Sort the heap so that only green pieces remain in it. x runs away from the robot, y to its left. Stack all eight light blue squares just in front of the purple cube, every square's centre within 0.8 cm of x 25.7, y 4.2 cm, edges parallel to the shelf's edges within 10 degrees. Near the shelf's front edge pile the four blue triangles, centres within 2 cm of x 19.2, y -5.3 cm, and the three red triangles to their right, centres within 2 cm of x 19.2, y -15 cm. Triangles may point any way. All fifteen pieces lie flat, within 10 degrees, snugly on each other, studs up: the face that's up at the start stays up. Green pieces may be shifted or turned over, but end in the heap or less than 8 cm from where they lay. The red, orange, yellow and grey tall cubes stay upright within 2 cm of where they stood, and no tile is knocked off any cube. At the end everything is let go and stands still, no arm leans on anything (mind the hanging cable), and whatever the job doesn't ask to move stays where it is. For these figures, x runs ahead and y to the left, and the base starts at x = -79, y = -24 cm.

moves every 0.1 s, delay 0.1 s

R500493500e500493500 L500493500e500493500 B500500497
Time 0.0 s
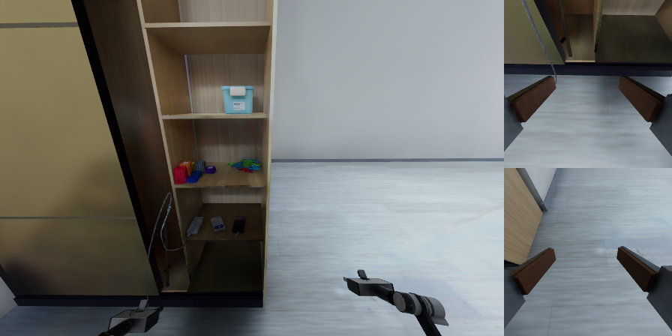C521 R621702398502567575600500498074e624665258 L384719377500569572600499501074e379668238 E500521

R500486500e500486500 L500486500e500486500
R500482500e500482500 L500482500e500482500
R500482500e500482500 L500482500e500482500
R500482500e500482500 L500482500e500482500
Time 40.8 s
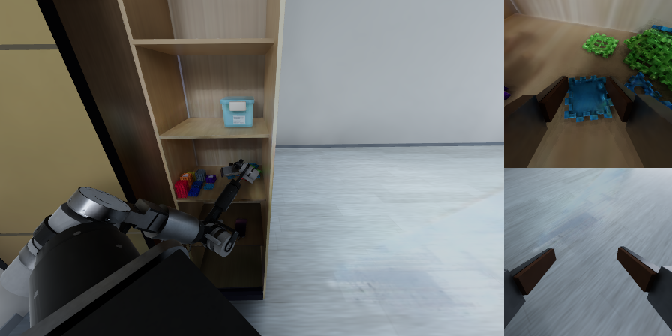C529 R695701279549567556575500434074e606664171 L464643491474563573594500533044e454637369 E540529

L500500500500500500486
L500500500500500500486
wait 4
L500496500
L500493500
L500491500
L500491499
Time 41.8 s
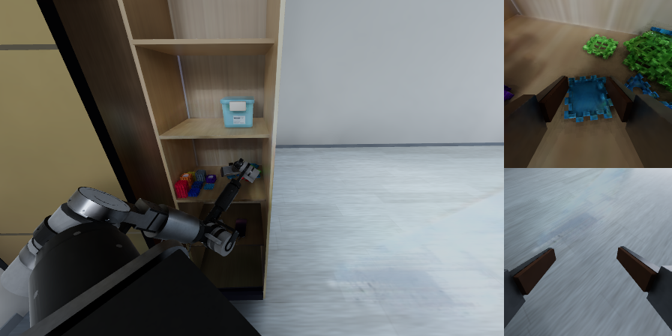C529 R695701279549567556575500434074e606664171 L464641491474563573594500533044e454637369 E540529

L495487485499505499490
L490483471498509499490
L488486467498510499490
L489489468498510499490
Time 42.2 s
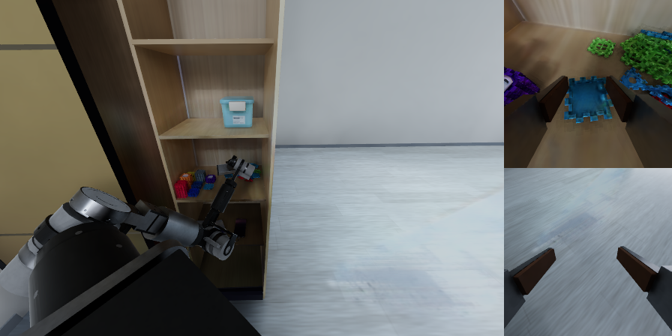C529 R695701279549567556575500434074e606664171 L461636482482565574597500524044e452640366 E540529

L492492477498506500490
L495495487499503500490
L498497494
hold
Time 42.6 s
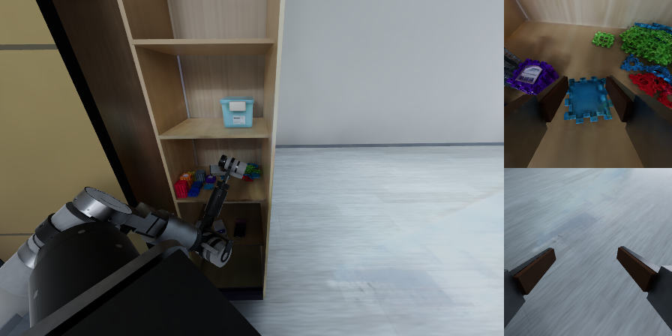C529 R695701280549567556575500434074e606664171 L458633474488567573599500516043e450643362 E540529

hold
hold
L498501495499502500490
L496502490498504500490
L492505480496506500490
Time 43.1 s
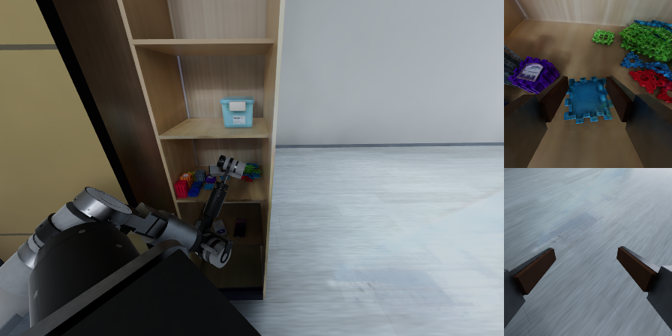C529 R695701279549567556575500434074e606664171 L458633472490568573599500514043e449644362 E540529

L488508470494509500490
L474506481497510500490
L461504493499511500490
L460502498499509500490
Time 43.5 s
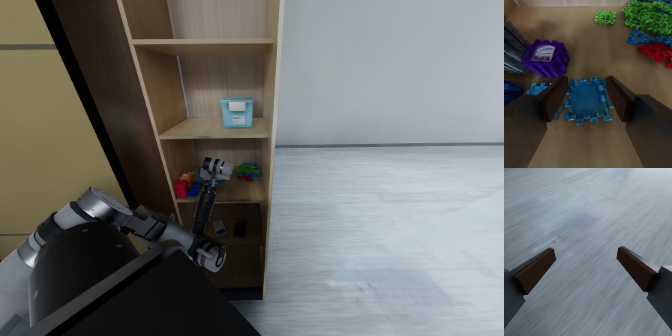C529 R695701279549567556575500434074e606664171 L449636463501572569600500499043e443648359 E540529

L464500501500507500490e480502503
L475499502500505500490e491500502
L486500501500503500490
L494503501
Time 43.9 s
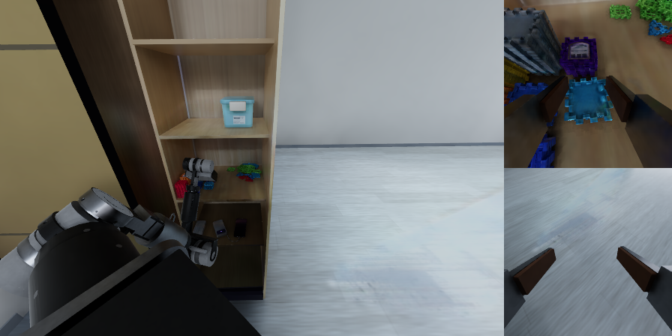C529 R695701280549567556575500434074e606664171 L436637463508573568599500489043e434650361 E540529

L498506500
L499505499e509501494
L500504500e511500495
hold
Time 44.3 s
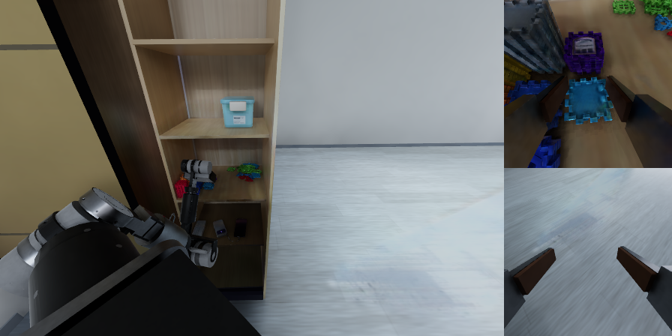C529 R695701279549567556575500434074e606664171 L435639463508572568599500488043e434650359 E540529

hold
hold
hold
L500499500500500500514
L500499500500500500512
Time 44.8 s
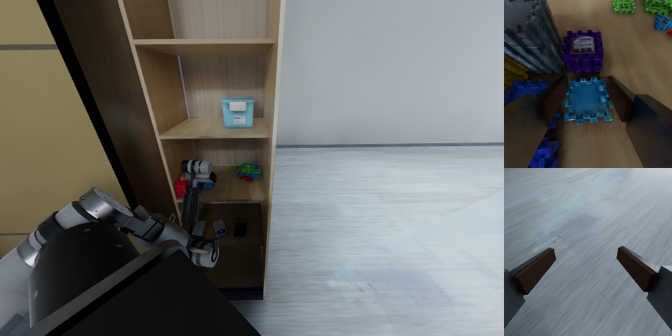C529 R695701279549567556575500434074e606664171 L435639463508572568599500488047e435650359 E540529

hold
hold
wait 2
L500496500
L500492500
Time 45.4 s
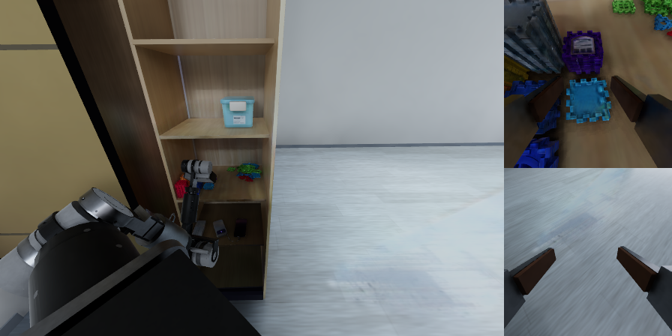C529 R695701279549567556575500434074e606664171 L435639463508572568599500488055e435650359 E540529

L500490500
L501491500
L519493500500495500500e528493497
L536494499500491500500e544491492
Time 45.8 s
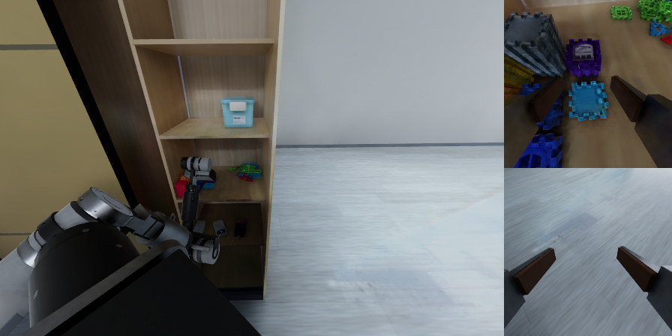C529 R695701280549567556575500434074e606664171 L436636463506573569600501490055e438648361 E540529

L547496500501492499500
L550497503501493499500
L546499515502501498500
L542499528503509497500
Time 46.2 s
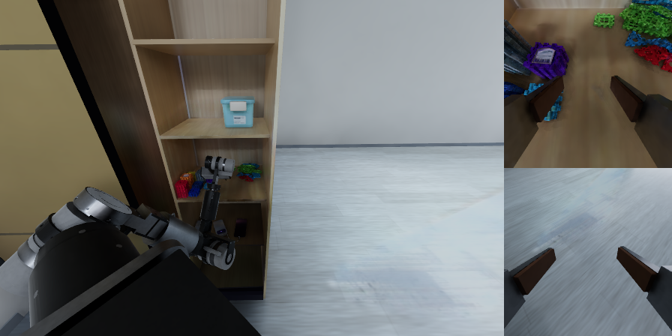C529 R695701279550567556575500434074e606664171 L456634465500571570600500500055e453645358 E540529

L538500531503511496500
L537500531504511496500
L538501532503510496500
L537500532503510496500
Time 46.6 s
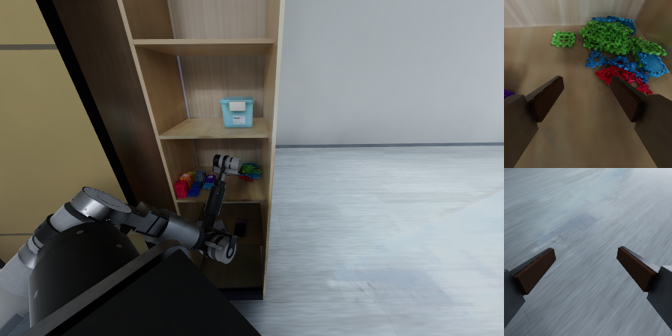C529 R695701279549567556575500434074e606664171 L474635479516567572598494484055e454641362 E540529

L532499528503510497500
L528500524502508497500
L520501516501505498500
L511502509500503499500
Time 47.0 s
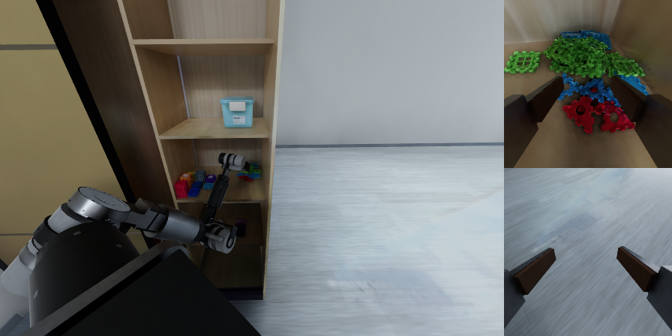C529 R695701279549567556575500434074e606664171 L487635490529563572595490470055e453637368 E540529

L505500504
hold
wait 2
L499502501
L499505501
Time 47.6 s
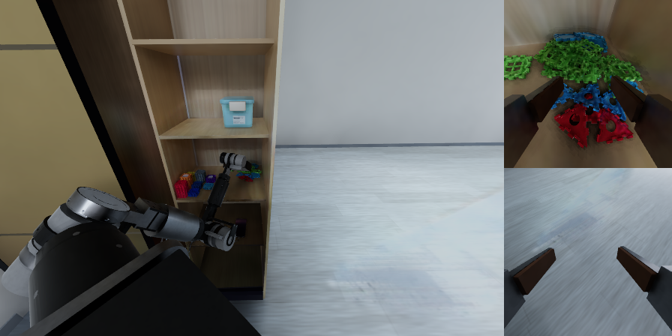C529 R695701279549567556575500434074e606664171 L489635492531563571594489469055e453636369 E540529

L499507500500500500495
L499507500500500501495
L499507500
L500507500
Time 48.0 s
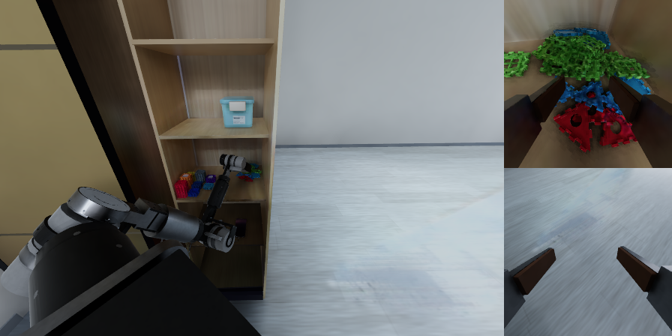C529 R695701279549567556575500434074e606664171 L489638492531563572594490469051e452637369 E540529

L500506499
L500504499
L500503500
L499503500
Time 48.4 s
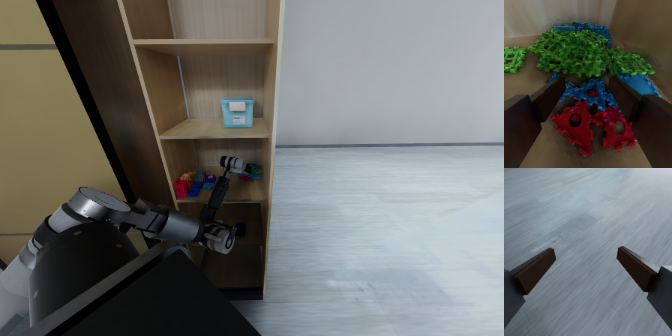C529 R695701279549567556575500434074e606664171 L489640492531563572594490468050e452638368 E540529

L499502500
L500502500
L500501500500500500475
L500500500500500500475
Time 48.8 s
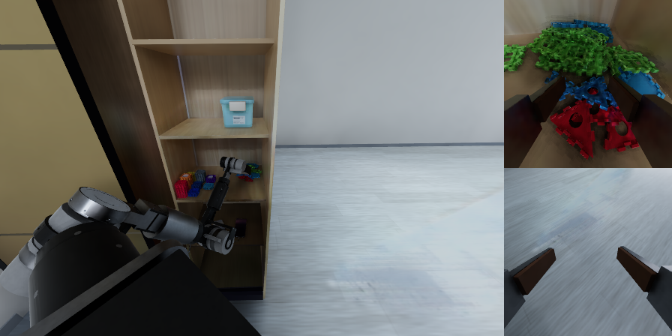C529 R695701279549567556575500434074e606664171 L489641492531563572594490469044e451638368 E540529

L500500500500500500489
L500500500500500500489
L500500500500500500489
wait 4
L500496500
L500493499
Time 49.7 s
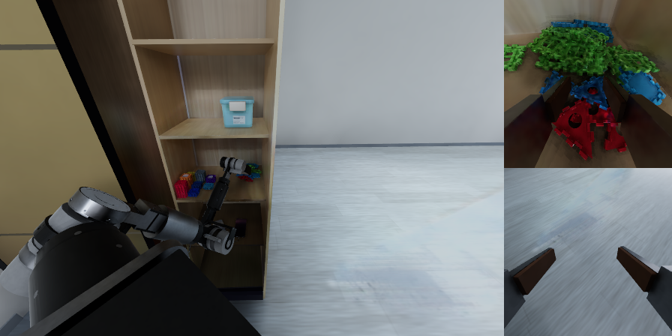C529 R695701279549567556575500434074e606664171 L489641492530563571594490469037e451638368 E540529

L500492500
L500492501
L497488495501498500490
L493483489502497500490
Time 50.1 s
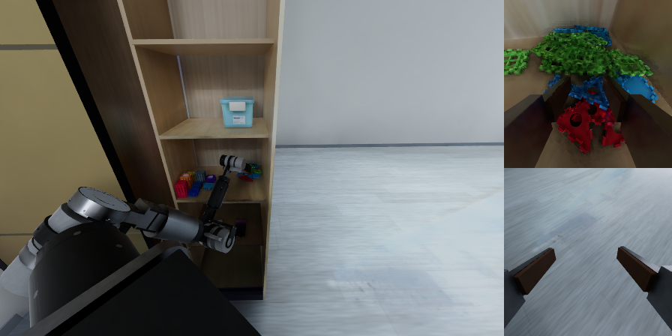C529 R695701279549567556575500434074e606664171 L488638491530563572595490469037e452638367 E540529

L486487478505493500490
L479493469506490500490
L481499469505491500490
L482498473505492500490
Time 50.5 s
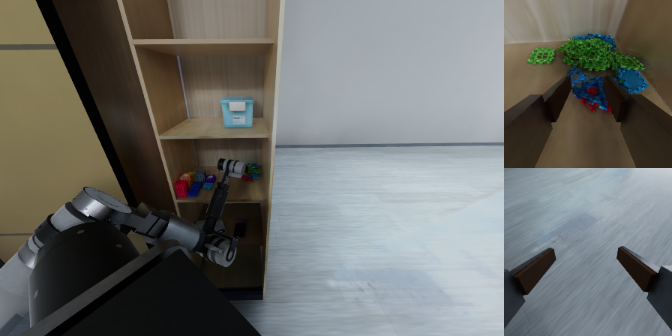C529 R695701279549567556575500434074e606664171 L481633481521557579598492480037e455644358 E540529

L489499481503495500490
L494499488502496500490
L497499495e495504497
Le493502502
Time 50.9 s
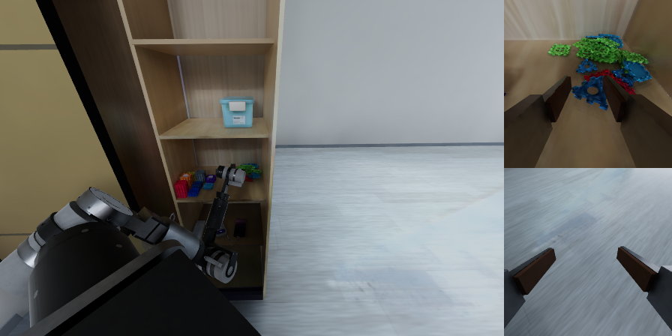C529 R695701279549567556575500434074e606664171 L476633474515554583599493487037e456648349 E540529

hold
hold
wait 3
L497501494501499501490
L493502489502497501490
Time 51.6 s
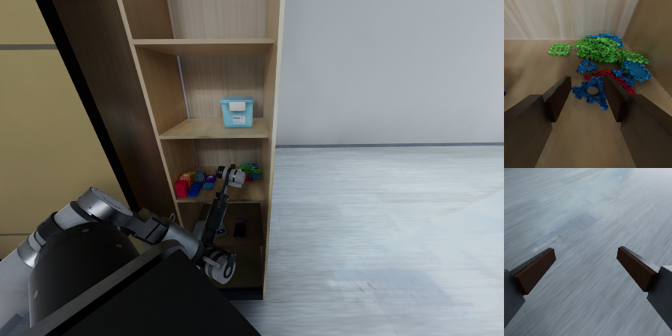C529 R695701279549567556575500434074e606664171 L476633474514553583599494487037e454650348 E540529

L484506477504493501490
L477508466506490502490
L476512459506488502490e485522453
L474513458506488502490e477522453
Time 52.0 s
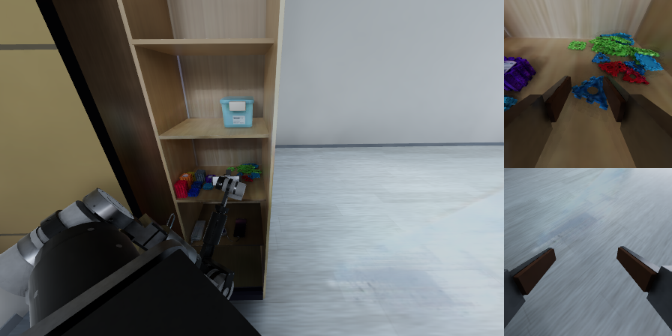C529 R695701279549567556575500434074e606664171 L468635462502547588600496500037e454655334 E540529

L476512462506490503490
L479510466505490503490
L486507477503494502490e475510483
L493505487501497501490e467510502
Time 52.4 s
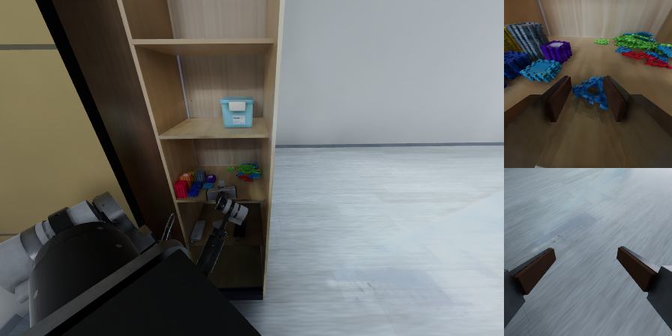C529 R695701279549567556575500434074e606664171 L458639447486539591599499516037e447662316 E540529

L495504495
L499507499
L500506500e482503507
L500504500e478503511
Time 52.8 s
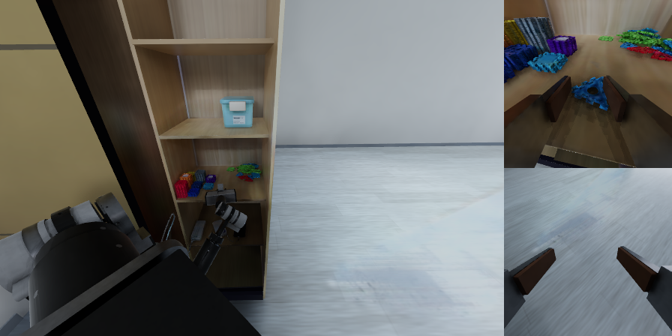C529 R695701279549567556575500434074e606664171 L456641445484538591598500518037e439664316 E540529

hold
hold
hold
hold
